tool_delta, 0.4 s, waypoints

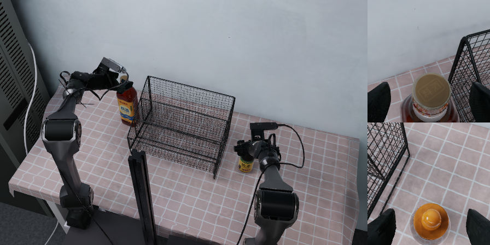R 247 1072 776, -2 77 64, 100 0 4, 67. L -230 969 1013, 54 55 64, 77 -1 -64, 71. Camera 1223, 0 77 64, 100 0 0

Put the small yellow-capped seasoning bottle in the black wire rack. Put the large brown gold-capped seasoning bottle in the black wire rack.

R497500513500501500490 L501501510501500501485
